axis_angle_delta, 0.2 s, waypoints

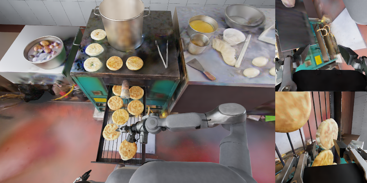R 285 191 48, 1 71 -71, 0 71 71, 51. L 32 361 -13, 68 -53 -52, -41 32 -86, 76. Camera 107 63 948, 48 2 -88, 4 -100 0

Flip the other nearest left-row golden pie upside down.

right position: -0.1 1.4 -1.4; rotation: -0.14 0.90 0.40 0.2; gripper: 5.0
left position: 0.0 0.0 0.0; rotation: -0.29 0.70 0.66 0.1
